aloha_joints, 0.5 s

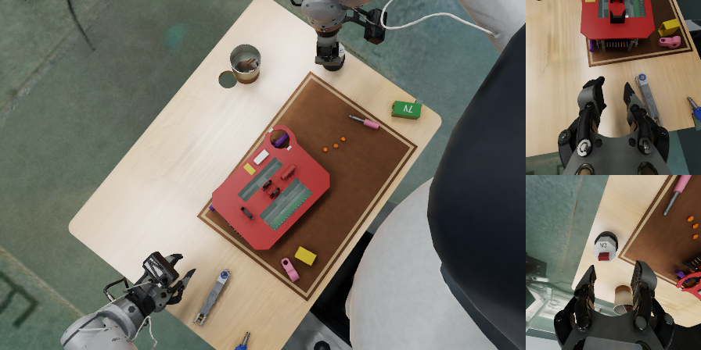R joints 11 -73 -88 -66 -133 14 -32, 382 -372 118, -18 -10 -98, -48 87 0, 65. L joints 29 -67 60 -23 52 -28 74, 346 232 97, -11 -81 -57, -99 14 0, 30. Camera 224 105 1109, 10 -14 -98, -80 -60 0
[0.501, -1.163, 1.045, -0.401, 0.901, -0.488, 1.289, 0.25, 0.199, -1.281, -1.542, -1.155, -2.317, 0.246, -0.561, 0.54]

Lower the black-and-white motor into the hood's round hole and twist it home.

[0.501, -1.163, 1.045, -0.401, 0.901, -0.488, 1.289, 0.25, 0.144, -1.266, -1.554, -1.083, -2.347, 0.283, -0.544, 0.54]
